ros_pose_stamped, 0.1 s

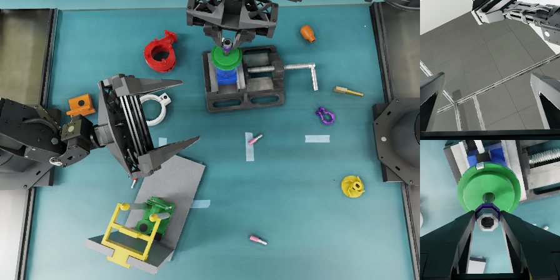R 175 -26 167, -1 3 -100, -17 -98 -3, 22. L -10 46 287, 19 -95 25, 91 27 33, 77. Camera -142 2 673, 23 2 -97, -1 -100 -2
right_pose: {position: {x: 0.1750, y: -0.0262, z: 0.1667}, orientation: {x: -0.996, y: 0.088, z: 0.006, w: 0.016}}
right_gripper: {position: 0.0215}
left_pose: {position: {x: -0.0101, y: 0.0457, z: 0.2872}, orientation: {x: 0.465, y: 0.398, z: -0.389, w: 0.689}}
left_gripper: {position: 0.0767}

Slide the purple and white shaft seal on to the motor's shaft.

right_pose: {position: {x: 0.1750, y: -0.0272, z: 0.1548}, orientation: {x: -0.996, y: 0.088, z: 0.007, w: 0.011}}
right_gripper: {position: 0.0092}
left_pose: {position: {x: -0.0100, y: 0.0456, z: 0.2873}, orientation: {x: 0.464, y: 0.398, z: -0.389, w: 0.689}}
left_gripper: {position: 0.0776}
